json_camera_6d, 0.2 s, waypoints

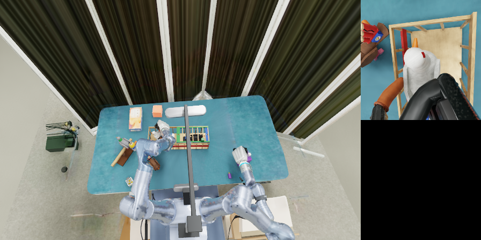R 406 239 1278, 15 42 89, -44 -78 44, 84, tips -45 75 131, -58 147 142, -43 77 79, -57 76 66, -73 78 57. L -141 104 1359, -14 70 70, 6 -70 71, 53, tips 16 87 127, 34 137 143, 30 84 80, 44 81 69, 59 84 56. Camera 1354, -2 -51 -86
{"right": {"position": [0.406, 0.239, 1.278], "rotation": [-0.885, 0.461, -0.065, -0.440, -0.782, 0.442], "gripper": 0.084, "thumb": [-0.045, 0.075, 0.131], "index": [-0.058, 0.147, 0.142], "middle": [-0.043, 0.077, 0.079], "ring": [-0.057, 0.076, 0.066], "little": [-0.073, 0.078, 0.057]}, "left": {"position": [-0.141, 0.104, 1.359], "rotation": [-0.989, -0.139, -0.055, 0.058, -0.699, 0.713], "gripper": 0.053, "thumb": [0.016, 0.087, 0.127], "index": [0.034, 0.137, 0.143], "middle": [0.030, 0.084, 0.080], "ring": [0.044, 0.081, 0.069], "little": [0.059, 0.084, 0.056]}}

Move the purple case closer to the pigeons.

{"right": {"position": [0.419, 0.235, 1.279], "rotation": [-0.926, 0.376, -0.039, -0.348, -0.806, 0.479], "gripper": 0.091, "thumb": [-0.045, 0.075, 0.131], "index": [-0.058, 0.146, 0.142], "middle": [-0.043, 0.077, 0.079], "ring": [-0.057, 0.076, 0.066], "little": [-0.073, 0.078, 0.057]}, "left": {"position": [-0.141, 0.104, 1.359], "rotation": [-0.988, -0.143, -0.061, 0.057, -0.700, 0.712], "gripper": 0.006, "thumb": [0.016, 0.087, 0.128], "index": [0.034, 0.137, 0.143], "middle": [0.030, 0.084, 0.080], "ring": [0.044, 0.081, 0.069], "little": [0.059, 0.084, 0.056]}}
